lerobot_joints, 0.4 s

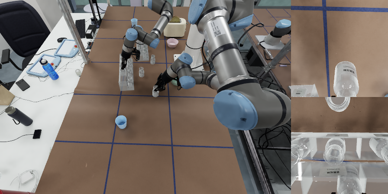R joints 29 -7 42 -75 91 -116, 589 199 144, 34 3 -94, -10 100 0, 46. L joints -15 -59 -134 -129 -71 100, 319 450 182, 50 -1 -86, 1 100 -1, 39. Camera 367 1110 1000, 2 -58 -82, -100 -3 -1
{"right_j1.pos": 29.4, "right_j2.pos": -7.2, "right_j3.pos": 42.0, "right_j4.pos": -75.1, "right_j5.pos": 91.3, "right_j6.pos": -116.3, "right_grip.pos": 52, "left_j1.pos": -15.4, "left_j2.pos": -59.1, "left_j3.pos": -133.9, "left_j4.pos": -129.0, "left_j5.pos": -71.5, "left_j6.pos": 100.3, "left_grip.pos": 45}

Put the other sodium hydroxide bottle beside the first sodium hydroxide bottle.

{"right_j1.pos": 29.4, "right_j2.pos": -7.2, "right_j3.pos": 42.2, "right_j4.pos": -75.1, "right_j5.pos": 91.3, "right_j6.pos": -116.3, "right_grip.pos": 52, "left_j1.pos": -16.1, "left_j2.pos": -57.9, "left_j3.pos": -135.9, "left_j4.pos": -128.3, "left_j5.pos": -72.1, "left_j6.pos": 100.8, "left_grip.pos": 0}
